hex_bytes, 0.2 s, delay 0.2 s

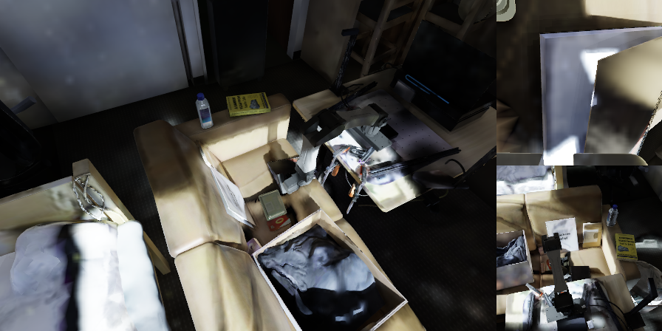R 264 1144 756, -13 84 52, -26 -54 80, 0. Camera 877, 0 81 59, 100 0 0

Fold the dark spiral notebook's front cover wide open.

7FB9087A57BC80F808FFF
